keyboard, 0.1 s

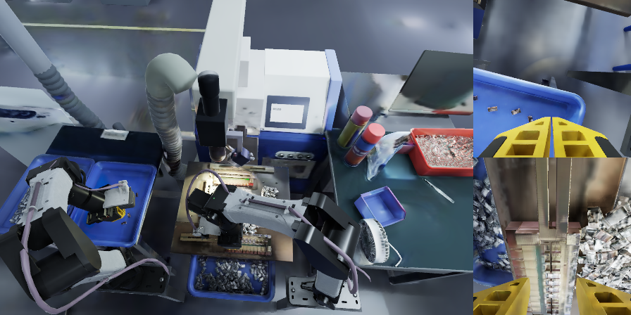R -3 772 219, 12 99 -2, 6 2 100, 33. L -347 727 274, 38 92 3, 20 -5 -98, 0. Camera 872, 1 84 55, 100 -1 0

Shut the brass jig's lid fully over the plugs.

R> a8 l1 L> d10 r8 w2 e1 l2
